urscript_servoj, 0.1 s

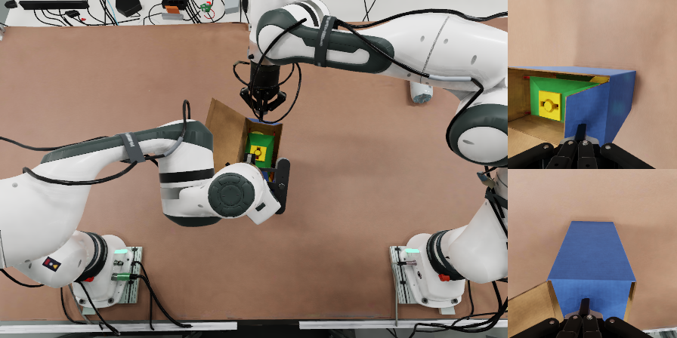R joints 25 32 31 -78 5 95 62, 366 8 276, -41 6 -91, -16 -99 0, 0. L joints -29 -14 -48 -135 16 133 11, 183 40 280, 40 -7 -91, -91 12 -41, 0. Camera -81 21 1039, 35 1 -94, 0 -100 -1
servoj([0.4327, 0.5625, 0.5435, -1.3559, 0.0959, 1.6539, 1.0772]) # right
rq_move(255) # right
servoj([-0.5015, -0.2475, -0.8394, -2.3478, 0.2869, 2.3258, 0.1867]) # left
rq_move(255) # left

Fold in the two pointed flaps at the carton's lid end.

servoj([0.4117, 0.5203, 0.5515, -1.4449, 0.1311, 1.7014, 1.0860]) # right
servoj([-0.4716, -0.1973, -0.8500, -2.3367, 0.3607, 2.3573, 0.1936]) # left
